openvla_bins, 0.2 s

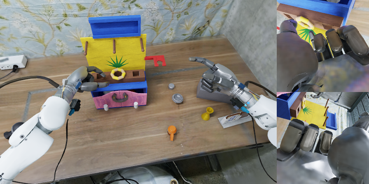R 199 -68 607, -97 1 -25, 21 56 -80, 94, tips -67 -108 234, -71 -225 233, -22 -139 139, -2 -145 134, 13 -153 127. L -134 -48 720, 70 15 70, -45 -65 60, 36, tips -53 148 218, -55 196 219, -21 150 135, -3 156 126, 14 163 110. Camera 793, 0 -58 -82

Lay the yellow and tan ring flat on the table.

135 126 115 131 125 123 255 128 128 128 128 128 128 128 128 128 128 128 128 128 128 128 137 127 131 128 119 141 97 128 128 128 128 128 128 128 128 128 128 128 128 128 128 128
